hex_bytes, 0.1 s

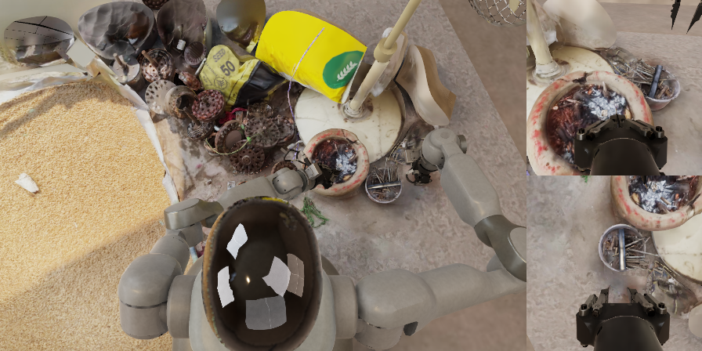R 506 1328 414, 10 99 1, -4 0 100, 34. L 275 1430 472, 68 64 35, 46 -1 -89, 1. Camera 1552, 0 95 31, 100 0 0

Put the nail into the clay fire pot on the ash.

800800800800800800A397F67ED839800800800FFF
